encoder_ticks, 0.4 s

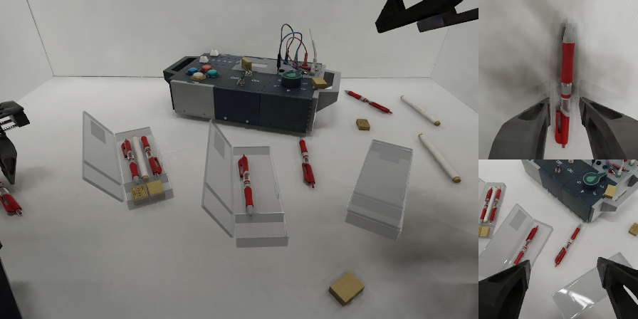R joints 30 -54 63 3 33 2, 211 -163 255, 60 41 -69, 49 -87 -9, 68. L joints 23 11 52 -1 26 -26, 231 385 31, 0 0 -100, 76 -65 0, 27. Camera -104 13 312, 81 0 -59, -1 -100 0
2390,1439,2770,2078,2429,2070,68,2307,2168,2640,2032,2346,1749,27

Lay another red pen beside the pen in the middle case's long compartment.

2390,1439,2770,2078,2429,2070,68,2304,2205,2637,2027,2308,1752,28
